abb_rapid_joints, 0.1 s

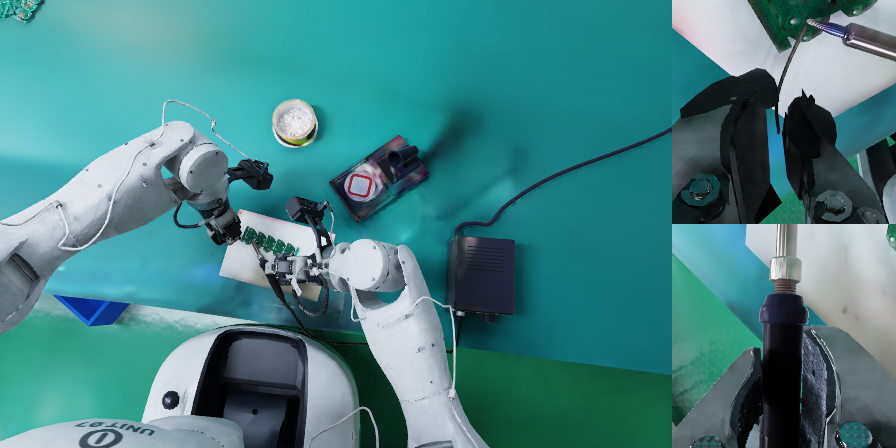R joints -71 -57 61 -93 -5 11 71, 328 -65 62, -4 77 -63, 8 -63 -77, 14. L joints 23 -87 -11 -47 7 3 -85, 379 26 36, -36 -12 -92, -53 -79 31, 2. Camera 275 -190 945, 17 2 -99, 12 -99 0
T_ROB_R: MoveAbsJ [-70.8,-57.1,60.8,-93.0,-5.3,10.9,71.0], vmax, fine, tool0;
T_ROB_R: g_MoveTo 14.0;
T_ROB_L: MoveAbsJ [23.0,-86.6,-10.6,-46.9,7.1,2.9,-84.6], vmax, fine, tool0;
T_ROB_L: g_MoveTo 2.4;

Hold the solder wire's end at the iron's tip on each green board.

T_ROB_R: MoveAbsJ [-70.6,-56.9,60.2,-92.7,-5.3,10.9,70.8], vmax, fine, tool0;
T_ROB_R: g_MoveTo 0.0;
T_ROB_L: MoveAbsJ [22.1,-86.0,-6.8,-48.0,3.5,3.7,-82.8], vmax, fine, tool0;
T_ROB_L: g_MoveTo 0.0;
